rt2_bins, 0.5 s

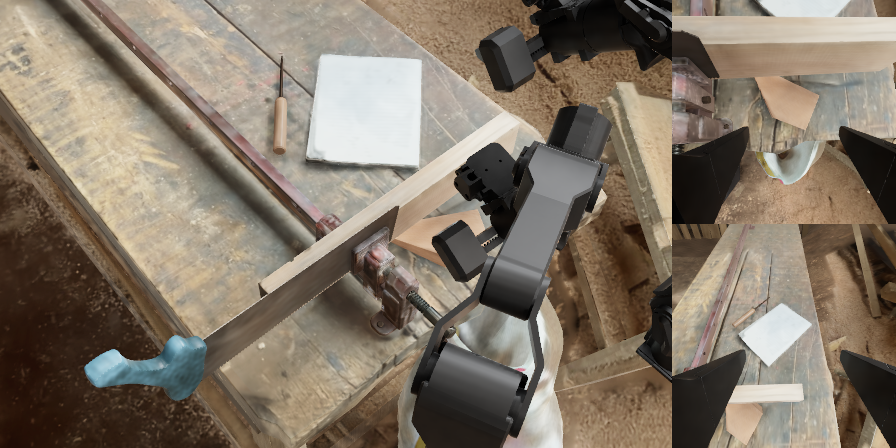R 348 -238 284, 78 -3 -63, -2 -100 3, 86. L 240 -119 120, 50 -13 -85, -8 -99 11, 85. Camera -96 381 910, 47 -37 -81, -63 -78 -1

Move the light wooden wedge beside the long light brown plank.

1 128 128 128 128 128 128 0 128 128 128 128 128 128 3
